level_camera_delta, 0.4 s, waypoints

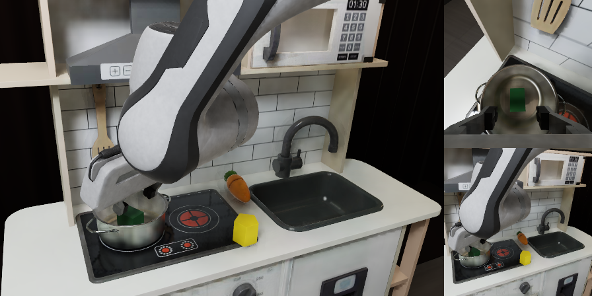R -122 327 548, -25 95 17, 57 0 82, 50. Camera 399, 2 39 92, 100 -5 0

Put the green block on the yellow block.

R485539512500498500501
